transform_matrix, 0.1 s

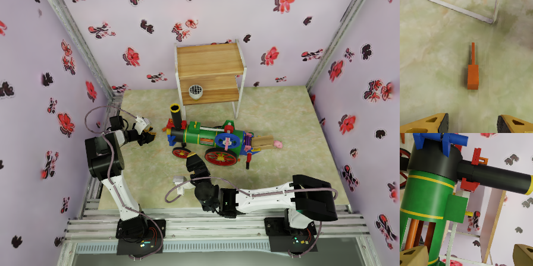R 209 75 232, 95 29 -9, 2 23 97, 60. L 452 297 45, 50 -71 -50, -82 -57 0, 37. Camera -129 44 961, 53 1 -85, -1 -100 -2
right matrix: -0.302 0.020 0.953 0.209 0.929 0.232 0.290 0.075 -0.216 0.972 -0.088 0.232; gripper: 0.060
left matrix: 0.286 -0.819 0.497 0.452 -0.409 -0.573 -0.710 0.297 0.867 0.000 -0.499 0.045; gripper: 0.037

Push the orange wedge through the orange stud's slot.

right matrix: -0.301 0.018 0.953 0.209 0.929 0.231 0.289 0.075 -0.215 0.973 -0.086 0.232; gripper: 0.061
left matrix: 0.275 -0.819 0.504 0.458 -0.416 -0.574 -0.705 0.290 0.867 -0.016 -0.499 0.042; gripper: 0.036
